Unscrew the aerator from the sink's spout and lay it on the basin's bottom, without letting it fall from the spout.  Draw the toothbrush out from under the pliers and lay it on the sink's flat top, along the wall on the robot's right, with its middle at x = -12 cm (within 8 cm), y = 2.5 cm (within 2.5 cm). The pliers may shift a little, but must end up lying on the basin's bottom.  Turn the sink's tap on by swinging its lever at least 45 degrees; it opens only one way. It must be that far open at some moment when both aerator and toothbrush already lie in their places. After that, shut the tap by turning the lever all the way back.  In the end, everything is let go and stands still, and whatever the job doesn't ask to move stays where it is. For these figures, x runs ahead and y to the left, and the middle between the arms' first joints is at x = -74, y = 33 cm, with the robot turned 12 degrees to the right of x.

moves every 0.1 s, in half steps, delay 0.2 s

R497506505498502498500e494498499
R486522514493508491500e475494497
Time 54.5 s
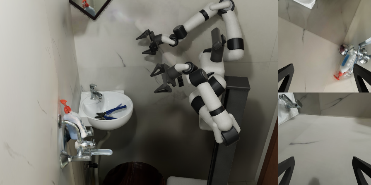C534 R499709672409539514461408507089e617656684 L516707568423562513518541411089e597737516

R471544526487516482500e448488491
R460570532482522474500e417486487
R453592527478526469500e395490484
R448614517471528464500e376500481
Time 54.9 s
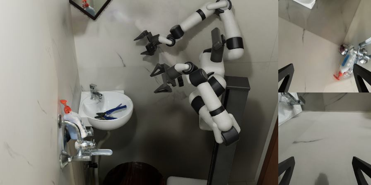C534 R496713676413546518456411515089e611655683 L516707568423562513518541411089e597737516

R445632499467528462500e364512476
R446644477465528462500e357530473
R450654446463528463500e355546471
R459658425459526463500e362560468
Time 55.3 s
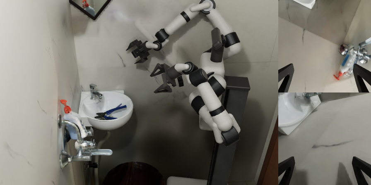C534 R485734680430568523444429542089e588656679 L516707568423562513518541411089e597737516

R471658409459524465500e378570466
R482646399459522469500e396576466
R489628388462520473500e415574465
R496604398467516478500e433566469
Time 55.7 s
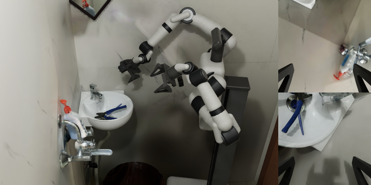C534 R477759669449585515442453566089e565665674 L516707568423562513518541411089e597737516

R501576417474512483500e454552476
R503546447482508488500e474532485
R498518474491504495500e489516493
R499506490
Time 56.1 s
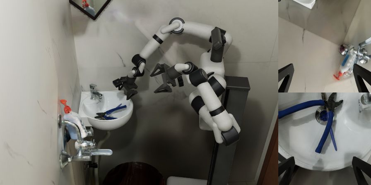C534 R476781650464593500445479581089e552677668 L516707568423562513518541411089e597737516

R499502496
R499502496
R499500496
R499500496
R499500496
R497500496
R499500496
hold
R502502498
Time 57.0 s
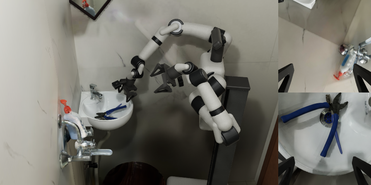C534 R475782648465594498446481582089e550679667 L516707568423562513518541411089e597737516

hold
R502502498
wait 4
R488514516495488495460
R476528534492476487460
R471536550492472485460
R475540552494472483469e479548525
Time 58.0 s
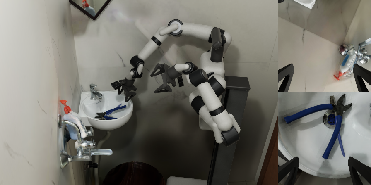C534 R474784648468594492441486580066e550681668 L516707568423562513518541411089e597737516

R477550539494476485484e477560521
R479554537494484489495
R486554534497488490500
R491534519497490494500
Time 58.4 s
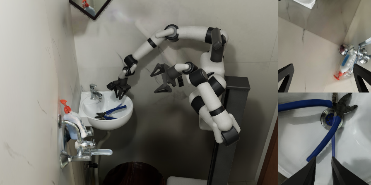C534 R468791656480596483427497568024e546689670 L516707568423562513518541411089e597737516

R494530503500494498500
R494530503
R497530506
R499524506e495522511
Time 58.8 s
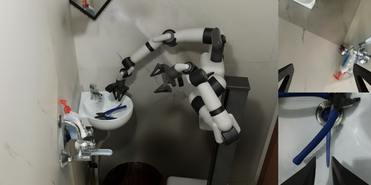C534 R466798660484597480424501565024e543696671 L516707568423562513518541411089e597737516

R497518506e497518510
R497516506
R500520516
R496516515
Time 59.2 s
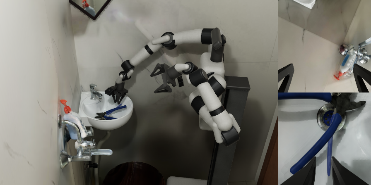C534 R465802658484596479423501563024e542700671 L516707568423562513518541411089e597737516

R497514510
R499508506
hold
hold
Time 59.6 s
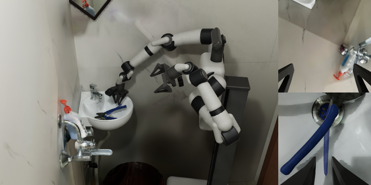C534 R465805661484597480424501565024e542703671 L516707568423562513518541411089e597737516

R497500505
hold
hold
hold
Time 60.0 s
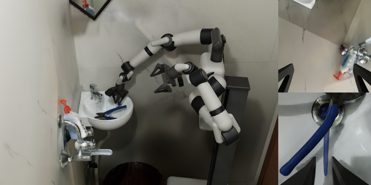C534 R465805661484597480424501565024e542703671 L516707568423562513518541411089e597737516

hold
R501514504
R499524506
R501530504
R500526502
R500516500
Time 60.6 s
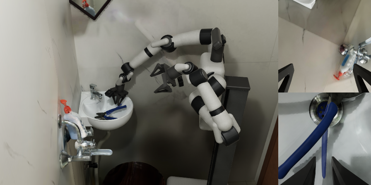C534 R465807662484597481424500565024e541705671 L516707568423562513518541411089e597737516

R500512500
R500512500
R500516498
R500516498
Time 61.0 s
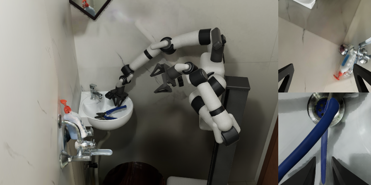C534 R465811662484597481424500565024e541708670 L516707568423562513518541411089e597737516

R500512498
R500506498498502500494
R500500498498502500494
R498498500500500500488
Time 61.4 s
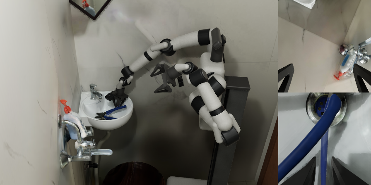C534 R465814662484597481424500565023e540710670 L516707568423562513518541411089e597737516

R498498500500500500490
R500498500500500500492
R500500498500500500494
R500500498500500500495
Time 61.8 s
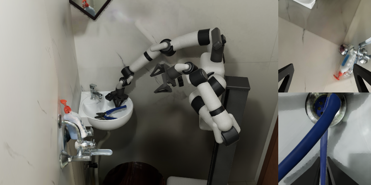C534 R465814662484597481424500565010e540710670 L516707568423562513518541411089e597737516

R500498498500500500495
R502500498500500500504
hold
hold
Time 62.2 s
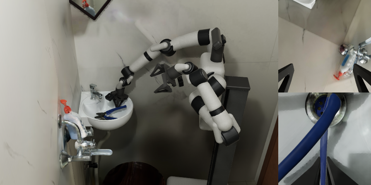C534 R465814662484597481424500565009e540710670 L516707568423562513518541411089e597737516

hold
R502488500509500491500
R504476499520500483500
R509470495523500479500
R511468492522498481500
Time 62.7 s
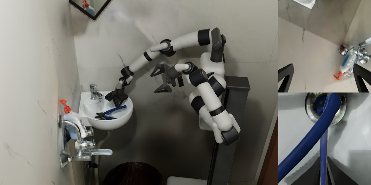C534 R465813663487598485424500565009e540710668 L516707568423562513518541411089e597737516

R514468496518500483500
R516468500518502483500
R521470503516506484500
R521470505516508488500
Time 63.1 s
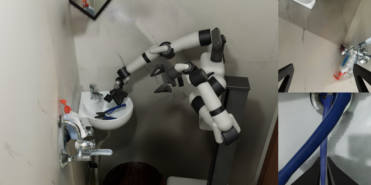C534 R468808662501600499424501566009e539709659 L516707568423562513518541411089e597737516

R525474505513512492500
R527474506513516494500
R529476508512522496500
R530478512512526496500
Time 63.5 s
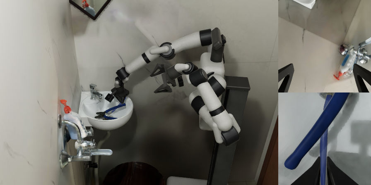C534 R473804664509599510429500570009e539708655 L516707568423562513518541411089e597737516

R526478513506528501500
R521472521507530505500e501476536
R514468528505530509500
R511468533506528513500
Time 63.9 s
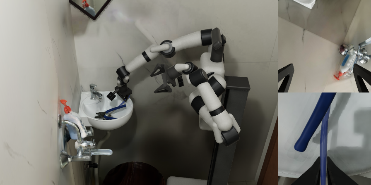C534 R479800664512598514442495581009e539705657 L516707568423562513518541411089e597737516

R501464536505526520500
R492462531505522524500
R481464527502518530500
R477464523503516534500
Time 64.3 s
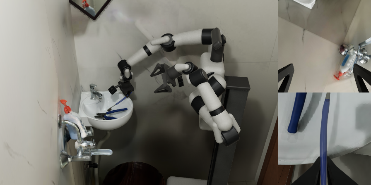C534 R480795669504598517458486590009e541699666 L516707568423562513518541411089e597737516

R472470528505516534500
R468478535506516531500e516476516
R462492533507514523500e501496494
R448492535511512521500
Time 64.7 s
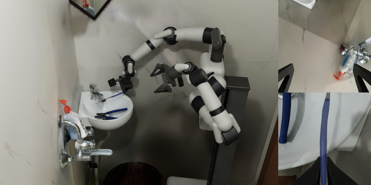C534 R476790672485597519472477593009e544694673 L516707568423562513518541411089e597737516

R439488541513514522500
R440486536511512523504
R440482534509510521500
R438476531507508521504
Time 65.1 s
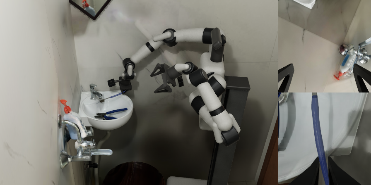C534 R474793675482595524479472594013e543696672 L516707568423562513518541411089e597737516

R449476525506506517504
R486504504503502504504
R490510497
R487506506502504502500
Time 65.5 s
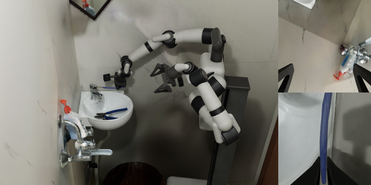C534 R464789682472591530488466593010e542698671 L516707568423562513518541411089e597737516

R485504510
R494506499
R499504494
R501504494
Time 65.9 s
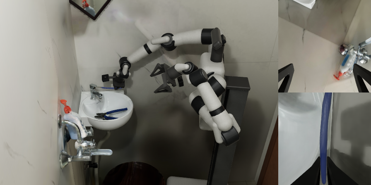C534 R462790683471590533490463592010e541701668 L516707568423562513518541411089e597737516

R501502496
R501502496
R499502496
R499502496
R501502496
R501502496
R501502496
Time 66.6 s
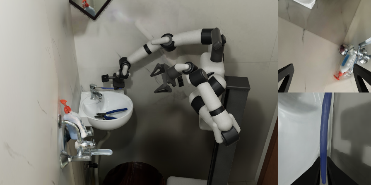C534 R461790683471590533490463592010e541701668 L516707568423562513518541411089e597737516

R501502496
R501502496
R501502496
R501502496
R501502496
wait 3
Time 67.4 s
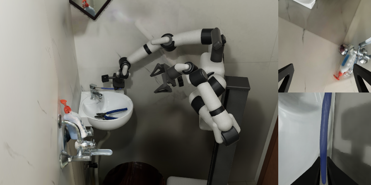C534 R461791682472590532490464593010e541701668 L516707568423562513518541411089e597737516

R499510504508502499500
R497516508514502496500
R497520505516502496500
R498516502512502496500
R498512502508502499500
R497510506506500499500
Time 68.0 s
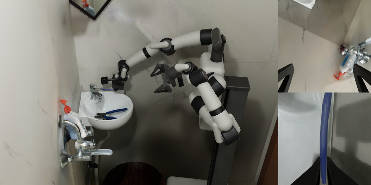C534 R461793684474588539490458590010e540706663 L516707568423562513518541411089e597737516

R495510511506500499500
R497512508
R499508504
R500504502
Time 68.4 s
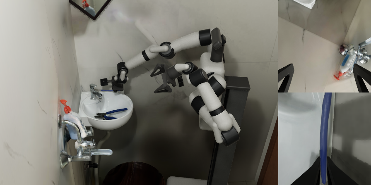C534 R460796684475587542491455589010e539710660 L516707568423562513518541411089e597737516

R499498504
R499498506
R499498506
R499498506
R499498506
R499498506
hold
